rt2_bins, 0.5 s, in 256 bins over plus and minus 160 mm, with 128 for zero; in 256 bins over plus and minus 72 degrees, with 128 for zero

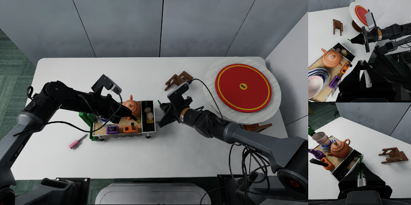R 297 -36 144, 53 52 -67, 65 -76 -7, 5. L 233 91 256, 5 -77 -64, -69 -49 53, 10. Camera 2 12 837, 41 -2 -91, -1 -100 1

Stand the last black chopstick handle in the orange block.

0 118 167 98 128 163 113 255 110 151 107 158 107 89 255
